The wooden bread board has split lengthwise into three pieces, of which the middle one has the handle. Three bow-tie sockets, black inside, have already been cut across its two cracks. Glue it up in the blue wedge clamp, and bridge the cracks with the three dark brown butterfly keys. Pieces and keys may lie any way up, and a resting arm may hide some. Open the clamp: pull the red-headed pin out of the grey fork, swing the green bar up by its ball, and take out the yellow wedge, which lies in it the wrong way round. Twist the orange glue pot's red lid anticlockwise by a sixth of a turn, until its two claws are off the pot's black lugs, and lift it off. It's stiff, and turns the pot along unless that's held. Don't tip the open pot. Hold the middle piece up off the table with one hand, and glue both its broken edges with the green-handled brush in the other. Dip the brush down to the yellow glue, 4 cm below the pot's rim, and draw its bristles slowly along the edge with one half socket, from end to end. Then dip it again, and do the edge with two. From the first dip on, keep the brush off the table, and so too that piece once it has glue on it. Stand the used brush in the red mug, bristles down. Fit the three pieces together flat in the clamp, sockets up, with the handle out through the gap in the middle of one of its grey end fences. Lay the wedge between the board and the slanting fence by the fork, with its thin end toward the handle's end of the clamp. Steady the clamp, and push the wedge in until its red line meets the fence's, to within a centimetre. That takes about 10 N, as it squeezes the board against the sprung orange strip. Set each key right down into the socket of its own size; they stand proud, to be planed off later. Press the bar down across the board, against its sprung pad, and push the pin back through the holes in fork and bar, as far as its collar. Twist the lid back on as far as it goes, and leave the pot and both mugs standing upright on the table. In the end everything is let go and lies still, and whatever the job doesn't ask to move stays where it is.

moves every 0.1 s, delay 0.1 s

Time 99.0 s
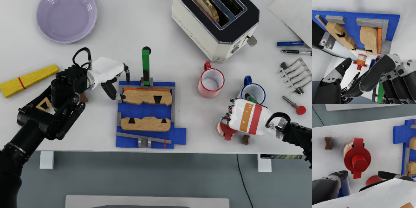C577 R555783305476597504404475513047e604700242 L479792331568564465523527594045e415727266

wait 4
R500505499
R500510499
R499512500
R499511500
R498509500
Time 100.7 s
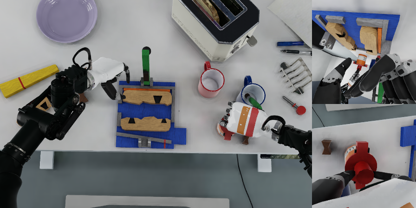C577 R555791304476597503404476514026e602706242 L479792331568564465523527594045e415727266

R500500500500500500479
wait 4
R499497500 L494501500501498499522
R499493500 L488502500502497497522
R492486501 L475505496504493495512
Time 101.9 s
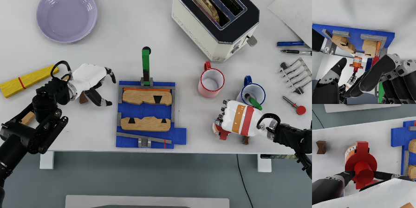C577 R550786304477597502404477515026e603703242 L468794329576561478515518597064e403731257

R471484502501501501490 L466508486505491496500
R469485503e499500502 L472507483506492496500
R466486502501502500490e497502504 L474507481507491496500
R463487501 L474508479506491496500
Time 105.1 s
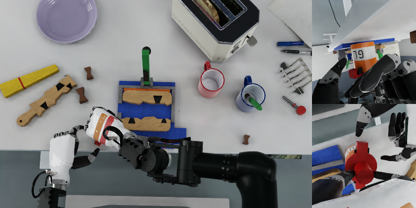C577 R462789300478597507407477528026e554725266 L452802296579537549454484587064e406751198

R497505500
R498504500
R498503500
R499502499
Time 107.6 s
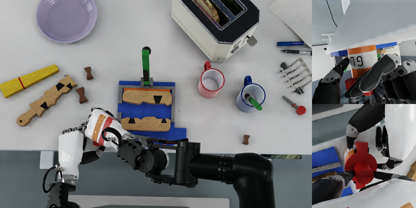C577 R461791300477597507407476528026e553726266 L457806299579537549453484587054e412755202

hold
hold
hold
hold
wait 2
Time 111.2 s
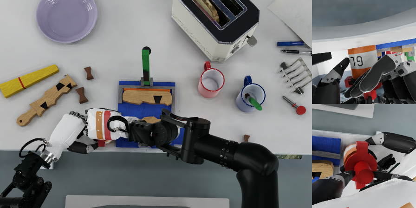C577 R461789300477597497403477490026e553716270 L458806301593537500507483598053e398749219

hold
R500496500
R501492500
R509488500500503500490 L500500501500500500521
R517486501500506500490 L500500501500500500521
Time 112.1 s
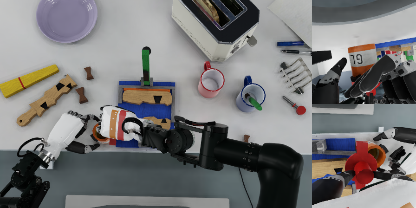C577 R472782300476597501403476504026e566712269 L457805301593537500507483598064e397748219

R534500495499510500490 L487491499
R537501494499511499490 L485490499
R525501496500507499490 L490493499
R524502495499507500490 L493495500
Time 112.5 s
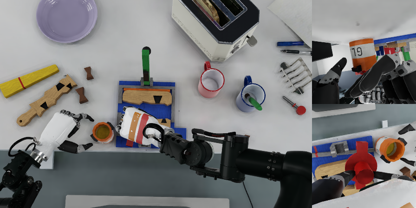C577 R485781299477597504404477518026e577711264 L452802301593537500507483598064e394746218

R531501494500509500490 L494494499
R537502493499510499490 L492494499
R524502494499507500490 L495496499e493495502
R525502494500507500490 L498498500e495496503
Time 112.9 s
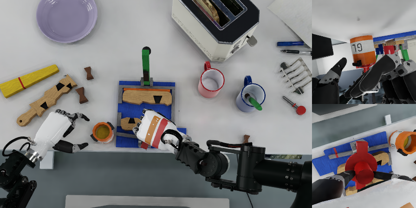C577 R497781297478597507407477530026e586710259 L449800301593537500507484598064e392745218

R531502492500509500490
R536502492499510500490
R524502494499506500490
R525502495500507499490e516503482
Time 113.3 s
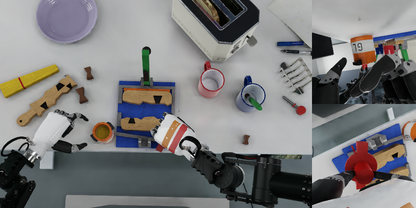C577 R509782294478597509412476541026e594709253 L448800301593537500507484598064e391744218

R531502494500509500490e520502476
R536504492499510500490
R524502495499506500490
R524503495499506500490
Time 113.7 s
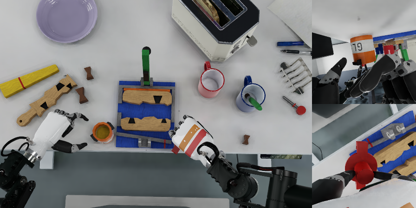C577 R521782292480597512417477551026e600709244 L448800301593537500507484598064e391744218

R531503495500509500490
R537505495500510499490e516497474
R524504496499506500490e511500480
R524505496499507500490
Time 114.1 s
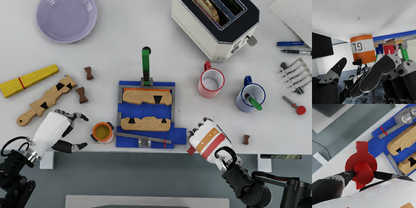C577 R533783291482597514424477560026e605707237 L448800301593537500507483598064e391744218

R531505498500509500490
R536506498500510500490
R525505499500507500490
R525506501499506499490 Le497497504
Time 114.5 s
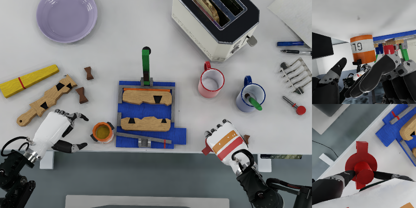C577 R544785290483597517432476569026e608705230 L448800301593537500507483598064e391744218

R531507503500508499490 Le497497504
R537509504500510499490e505500483
R524507501499507500490e504503486
R524508503499507500490
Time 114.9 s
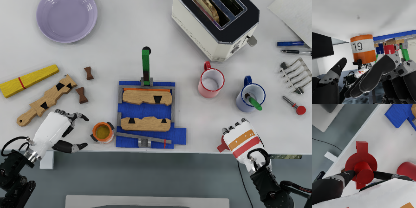C577 R556787292485597519440476576026e610704226 L449800301593537499507483598064e390743219

R529510507500508500490
R535511510500509499490
R522507506500506500490
R520507509500506500490
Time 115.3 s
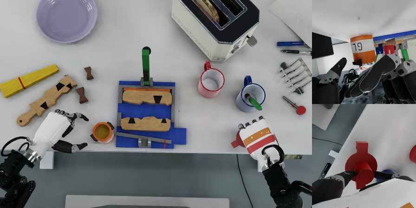C577 R567790295487597520449476583026e610704224 L448800301593537500507483598064e390743219

R525511513500508500490
R528512516500508499490e499512497
R518509510500505500490e499510496
R515511507500505500490
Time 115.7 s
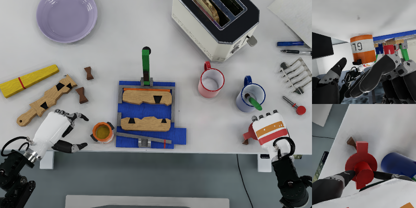C577 R577794300490597522458476587026e610707224 L448800301593537500507483598064e390743219

R513513509499504500490
R512511509500503500490
R509508508501503500490
R507508503
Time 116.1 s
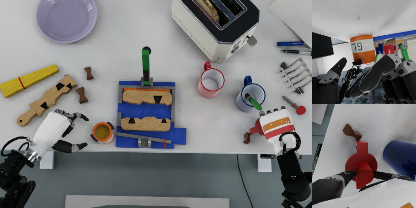C577 R583797304491597523463475590026e609710225 L448800301593537500507483598064e390743219

R504509501
R503508502499501500490 Le497497504
R502508501e498510497 Le497497504
R502507502e498510496
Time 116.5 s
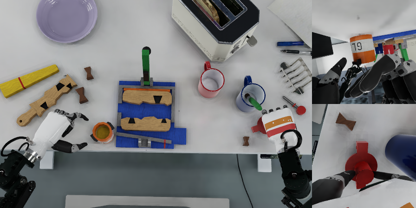C577 R585800306491597523465476590026e608713226 L448800301593537500507483598064e389743220

R503508501500501500490
R501507500
R500506499
R500504499500500500522
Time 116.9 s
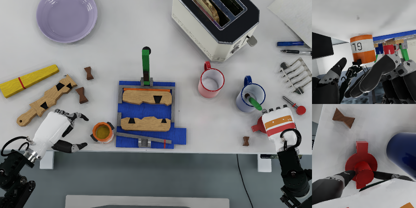C577 R585803306491597523465476591026e607716225 L448800301593537500507483598064e389743220

R500502499499500500522
R500501499500500500517
R500501499500500500505
hold
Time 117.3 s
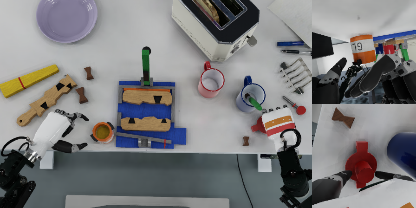C577 R585803306491597523466476591036e607716225 L448800301593537500507483598064e389742220

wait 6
R500496500
R500491499
R500484500500500502500
R501479501501501504500
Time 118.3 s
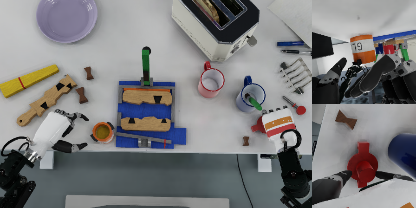C577 R585802305491597522466476591037e608714225 L448800301593537500507483598064e389742220

R501479502502501508494
R500481503502502512494
R501486503502503514500
R501489504502503516500
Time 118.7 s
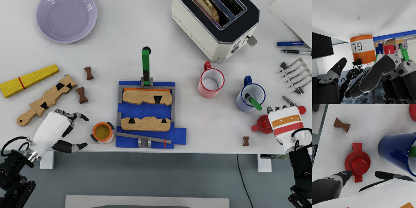C577 R585794306478594524472470591037e610710222 L448800301593537500507483598064e389742220

R501491503502503517500
R501491504503503517500
R500491504502503517500
R498490505502502517500
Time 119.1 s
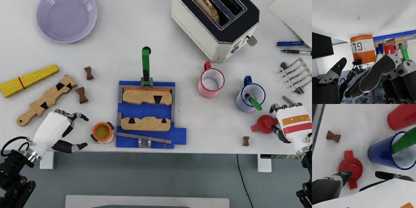C577 R584790307455585529485461591037e610710220 L448800301593537500507483598064e389742220

R497489506503502517500e498512492
R497489505503503517500e498514491
R496490504502503518500
R494489505502503517500
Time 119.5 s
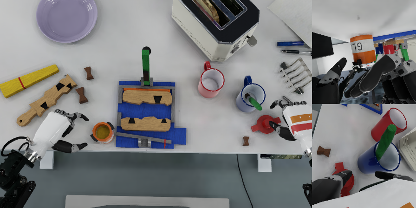C577 R583786310436569534499455589036e609714217 L448800301593537500507483598064e389742220

R493487506502503517500
R492486506502502518500
R491485507503503517500
R490485507503503517500
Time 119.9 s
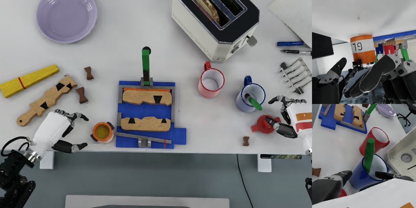C577 R580780312422548539515454588036e608718217 L448800301593537500507483598064e389742220

R490486505502502516500
R491487505501503514500
R493490504501502510500
R493492503501501506500e496510494
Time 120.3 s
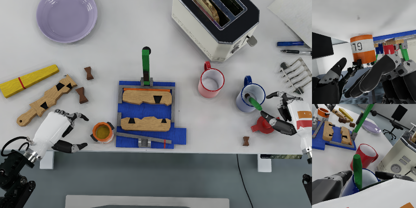C577 R576775314415530543528456585036e607722216 L448800301593537500507483598064e389742220

R497496502501501503500e497508495
hold
hold
hold
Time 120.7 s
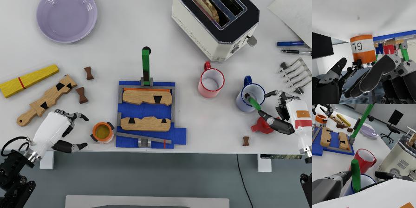C577 R575774315414526544530457585036e606724215 L448800301593537500507483598065e389742220

hold
R498503501
R495508501
R493510501499499500500
R494509501
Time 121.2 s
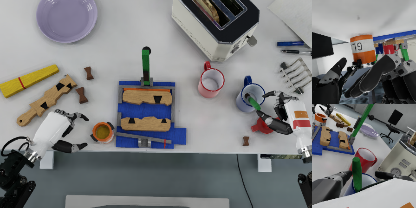C577 R573776315414526544531457585036e605726215 L448800301593537500507483598065e389742220

R496507501
R496506500
R497505501
R497506501e494510498
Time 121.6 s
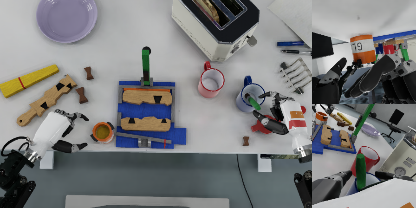C577 R572779315414526544530458585036e603728216 L448800301593537500507483598065e389742220

R497506501e494510497
R499505501499501500467
R500502500499500500467
R500500500500500500490
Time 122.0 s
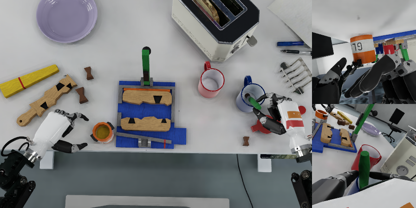C577 R571781316414526543530458585015e602730216 L448800301593537500507483598065e389742220

R500500500500500500490
R500500500500500500490
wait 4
R500497499 L497500501499499501472
R500494498 L493500502498497502472
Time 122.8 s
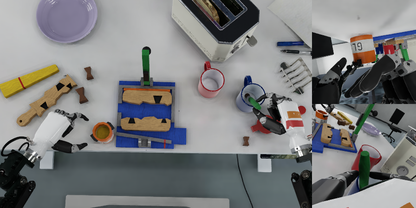C577 R571780316414526543530458586015e602730216 L448800301593538500507484598059e389742220

R501486494 L486500504497493504489
R501479490 L480500505495490505500
R501472487 L477499506494489507500
R501469485 L475498507494489507500
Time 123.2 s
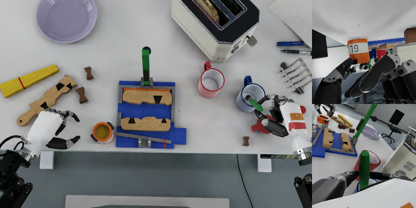C577 R571774313414526543530458586015e605725212 L441800304589544508496489599040e386740218

R501479489e507484486 L484498504496493505500
R501479490e506484487 L483499504496492505500
R501472487 L478499506494489506500
R501477491 L482498505496492505500
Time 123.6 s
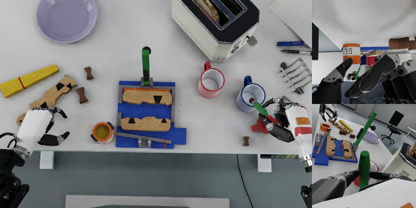C577 R571763308414526543531458585015e609717206 L432800307583553517482496598040e383737217

R500482492 L482498505496492506500
R500478492 L474499507494488508500
R500481494 L472498510494487508500
R500488495 L472498511494486508500
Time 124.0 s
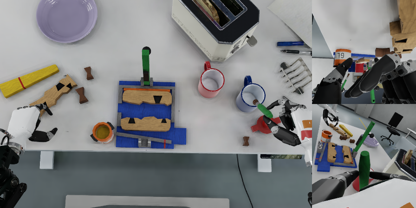C577 R571754305414526543530458585015e611707204 L422800309573563525467501594040e382735217

R501495498 L474499511494487508500
R500498499 L480499509495490506500
L485499508496492504500
L492500505498496502500
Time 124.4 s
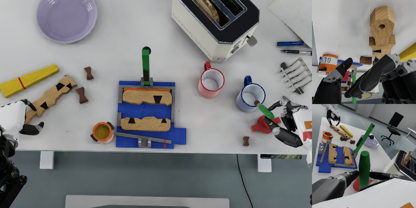C577 R571752304414526543530458586015e612704203 L412800313561573531451504587040e382735221

L493500504499497502500e507508500
L491502503498496503500e508509499
L490503502497495502500
L492502502498496502500
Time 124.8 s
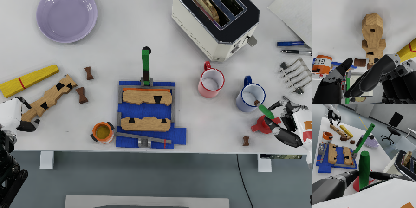C577 R571752304414526543530458586015e612704203 L408800315556576532446505584040e384737222

L494500504499496502500
Re499504497 L496501502
Re499505497 L496501502499498501500e508508498
L494502502498498501500e510510498
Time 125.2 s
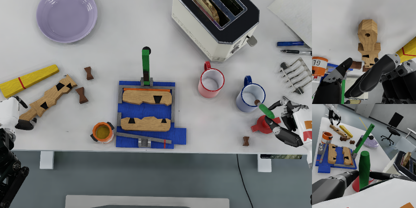C577 R571751304414526543530458585015e612704203 L406801316553578533442505581040e385738223

L495503501498497501500
L497502500
L500500501
hold
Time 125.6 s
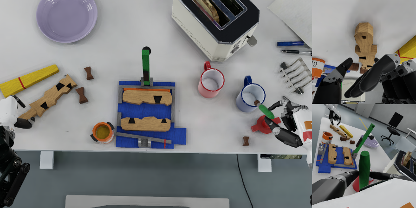C577 R571752304414526543530458585015e612705202 L404801316551580533440505580040e388741223

hold
hold
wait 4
L500505500
L501510501
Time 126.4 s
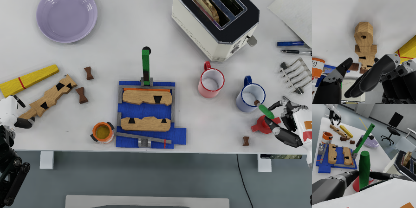C577 R571752304414526543530458585015e612705202 L404802316550580533440505579040e388741223

L503512501
L503510500e510509497
L502508500e511510496
L502509499
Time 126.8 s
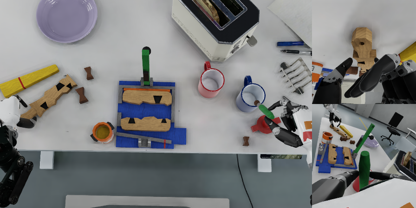C577 R571752304414526543530458585015e612705202 L405805317550580533440505580040e391743223

L501508499
L501507500
L502507500
L503504500500500499461e508507497
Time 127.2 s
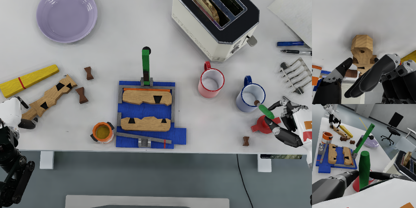C577 R571752304414526543530458585015e612705202 L405808317550580533439505579040e393745223

L502501500500500499461e507506497
L500501499500500499483
L500501499500500500483
L500501499500500500483
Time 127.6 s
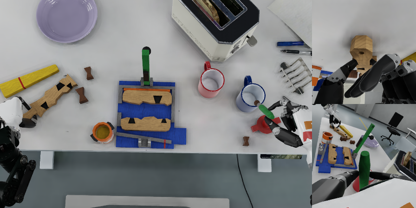C577 R571752304414526543530458585015e612705202 L405809317551579533439505579021e395746222

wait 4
R494501500500498500490 L500497499
R487501500499496500490 L500492499
R476501499498493500490 L501485500501502500490
R467501498498490499490 L502481501503504500490e499500491
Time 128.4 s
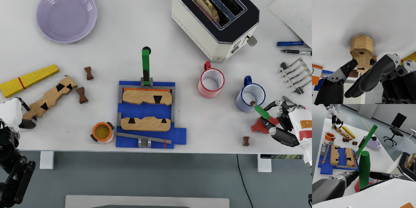C577 R567752303412527539526459587015e611706203 L406807316551580533440506580021e394746221

R476500499499493500490 L501486500503503500490e503503491
R476500500499494500490 L503489498503505500490
R469503499498491500490 L504487498504508500490
R464500499498489500490 L503485497505508500490
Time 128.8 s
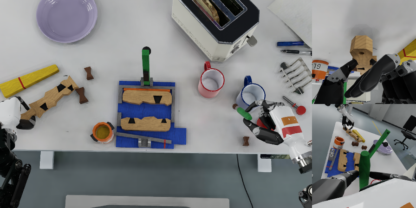C577 R555754303408529528515462591015e611709206 L407802316553579532446503584021e393746218

R465500500498490500490 L503487497506509501490
R464500499498490500490 L504490496506511501490e493495488
R464501498498490500490 L504491495505512501490e493494489
R464500499498489500490 L503490495506511500490
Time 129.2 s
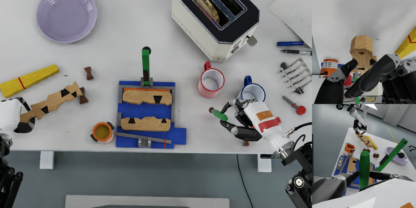C577 R541755302406530512501465594015e609715212 L408798314557577529459496591021e389743213

R464500499498489500490 L503490496506511501490
R465501500498490500490 L504491495506511501490
R464501499498490500490 L505490495506511501490
R464501500498490499490 L505491494505511501490
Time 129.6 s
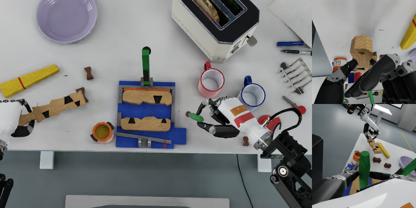C577 R526756301405531496486469594015e606721220 L410794311561575526475488596021e385739210

R465501500498490499490 L505491494506511501490
R465501499498490500490 L504492494506511501490
R464501499498490500490 L504493494505511501490
R464501499498489500490 L504491495505511501490e490488501
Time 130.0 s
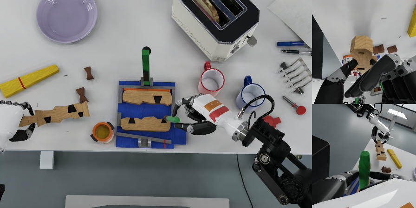C577 R511757301407531481472473592015e600727230 L412790309565573521491480598021e382735208

R464501500498489500490 L505491494505511501490e490488501
R464501500498490499490 L506492494505512502490
R464501499498490499490 L507492494506512501490
R464502499497490500490e471509524 L508491494506511501490
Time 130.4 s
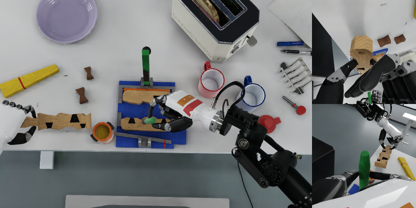C577 R496758301412531465458477588015e592730241 L415787306567573515508472596021e379731208

R464502499497489500490e469507524 L508491493505511501490
R464500499498489500490 L509490493505511501490
R465500499498490500490 L513489492506512502490
R469501499498491500490 L516489492507512502490
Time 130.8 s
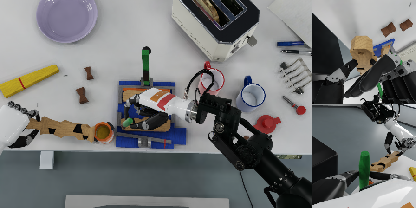C577 R481760300418530451444481581015e580732251 L419783303568573510524465591021e378729208

R475501499499493500490 L515490493506511501490e493490505
R483500500499496500490 L514491494504509501490e493489507
R489500500499497500490 L513491496504508501490
R493500500 L513491497504506500490
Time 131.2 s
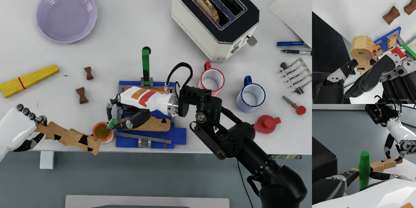C577 R472760300423529443438482576015e571731258 L424780299568573505537459583021e376726209

R494500500500498499490 L510493498503505500490
R495501500 L508494498502504500490
R497500500 L505496500502502500490e496493505
L505496500502502500490e496493506
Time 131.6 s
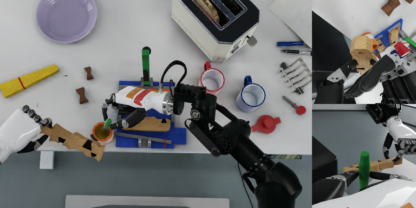C577 R470760300424529442436483575015e568731259 L427778298568573504542457580021e375726210

L506495500502503501490
L508494500502503500490
L508494500502503500490
L505496500502502500490
